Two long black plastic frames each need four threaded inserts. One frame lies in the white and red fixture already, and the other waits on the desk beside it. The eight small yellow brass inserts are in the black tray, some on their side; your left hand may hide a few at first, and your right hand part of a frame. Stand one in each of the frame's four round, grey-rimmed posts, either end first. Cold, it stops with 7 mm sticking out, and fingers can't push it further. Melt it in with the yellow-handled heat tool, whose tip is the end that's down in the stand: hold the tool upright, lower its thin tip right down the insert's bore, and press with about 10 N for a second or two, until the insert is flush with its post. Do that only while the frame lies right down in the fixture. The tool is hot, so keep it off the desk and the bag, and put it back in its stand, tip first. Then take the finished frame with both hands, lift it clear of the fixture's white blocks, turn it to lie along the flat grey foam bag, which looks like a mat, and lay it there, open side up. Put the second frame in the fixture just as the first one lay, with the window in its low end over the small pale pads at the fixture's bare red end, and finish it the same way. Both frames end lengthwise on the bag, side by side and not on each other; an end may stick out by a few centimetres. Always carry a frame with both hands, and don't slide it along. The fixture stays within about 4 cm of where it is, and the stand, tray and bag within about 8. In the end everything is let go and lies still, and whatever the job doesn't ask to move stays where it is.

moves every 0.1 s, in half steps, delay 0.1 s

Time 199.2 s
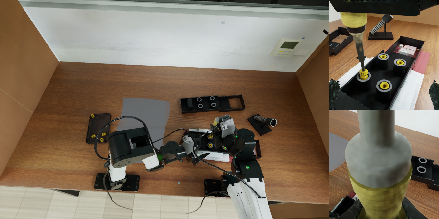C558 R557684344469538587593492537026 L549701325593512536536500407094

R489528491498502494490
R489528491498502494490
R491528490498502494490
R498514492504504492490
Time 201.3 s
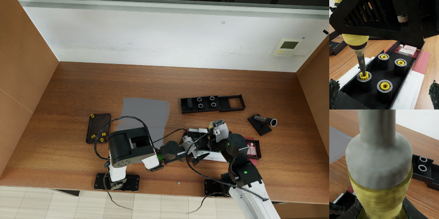C558 R555688342472538588592485536026 L549701325593512536536500407094

R511496509489498511490
R509492510489496513490
R509486510491496513490
R509486510493494512490
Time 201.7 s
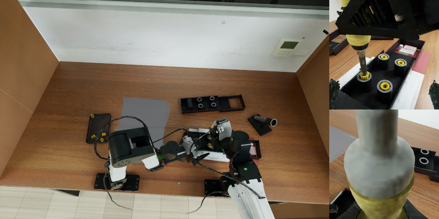C558 R557689343471543586594494535026 L549701325593512536536500407094

R509486510493494510490
R504496504496494506490
R500502498500494502490
R498514496502494500490
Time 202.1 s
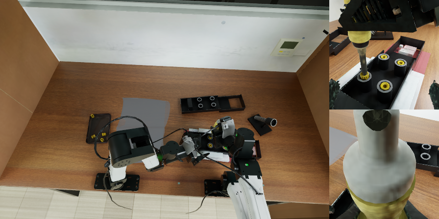C558 R559690344469544584594500535026 L549701325593512536536500407094

R498524496502494498490
R498532496500494498490
R498536496498494498490
R498536496496496496490
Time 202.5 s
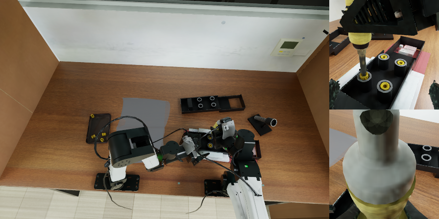C558 R559690344468542585593500536026 L549701325593512536536500407094

R498534496494496496490
R502534496494498496490
R502534498494498496490
R502532498494498496490
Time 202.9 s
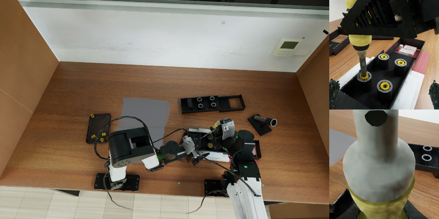C558 R559691344467541585593500536026 L549701325593512536536500407094

R502532498494498496490
R502532498494498496490
R502532498494498496490
R502530498494498496490
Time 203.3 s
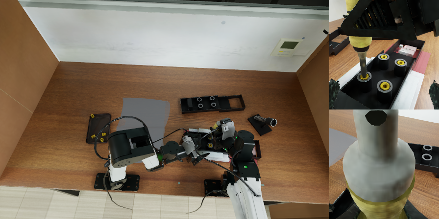C558 R559691344467541585593500536026 L549701325593512536536500407094

R502530498494498496490
R502530498494498496490
R500528496494496496490
R500530496494496496490
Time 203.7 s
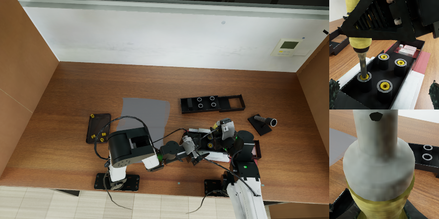C558 R559691344467541585593500536026 L549701325593512536536500407094

R500530496494496496490
R500530496494496496490
R500530496492498496490
R500530496492498496490
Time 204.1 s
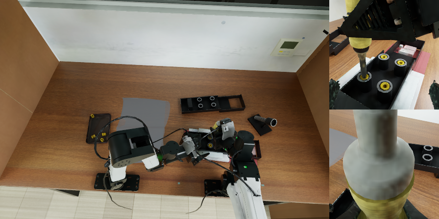C558 R559691344467541585593501536026 L549701325593512536536500407094

R502530496492498496490
R502530496492498494490
R502530496492498496490
R502528498494498496490
R502528498494498496490
R500530496492498496490
R500530496492498496490
R502530496492498496490
R502530496492498494490
R502530496492498496490
R502528498494498496490
R498496504498498496490
R494466508502498496490
R497454510
R497442510504498496490
R496428508508498498490
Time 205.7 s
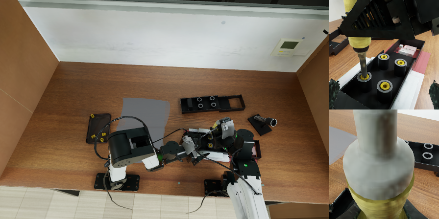C558 R559691344468544584593501535026 L549701325593512536536500407094

R494420506512498497490
R494414506514496497490
R494410508514496499490
R494424506510496499490
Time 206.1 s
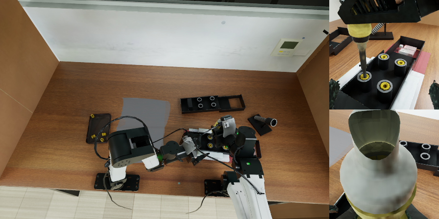C558 R559686344469547583594501535026 L549701325593512536536500407094

R494444504506496500490
R494452504508496500490
R496454508510496499490
R497454510512498497490
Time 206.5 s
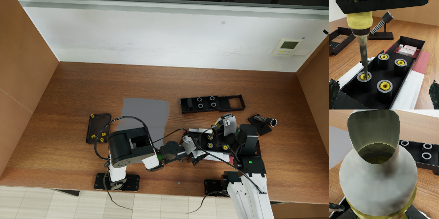C558 R558685343468549581593503535026 L549701325593512536536500407094

R499454510514498497490
R501454510514498497490
R501454510514498497490
R501456510514500495490
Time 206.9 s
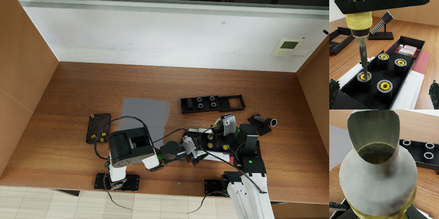C558 R558684343467549580593504536026 L549701325593512536536500407094

R502464508512500495490
R504480506508500496490
R504488506506502496490
R504494504
